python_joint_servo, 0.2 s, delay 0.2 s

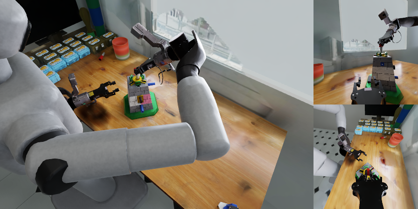R joints 89 39 -88 -85 54 22 65, 412 11 258, -19 73 -65, 97 24 -1, 9. L joints -13 61 85 -113 -17 -39 57, 345 142 107, 93 -35 9, -35 -94 0, 51. Camera 49 -447 735, 45 43 -78, 69 -73 0
right.servo_j([1.559, 0.680, -1.528, -1.490, 0.935, 0.390, 1.132])
right.gripper.move(0.009)
left.servo_j([-0.232, 1.068, 1.476, -1.966, -0.305, -0.674, 0.992])
left.gripper.move(0.051)

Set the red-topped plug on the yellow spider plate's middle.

right.servo_j([1.569, 0.678, -1.561, -1.501, 0.950, 0.377, 1.109])
right.gripper.move(0.000)
left.gripper.move(0.052)
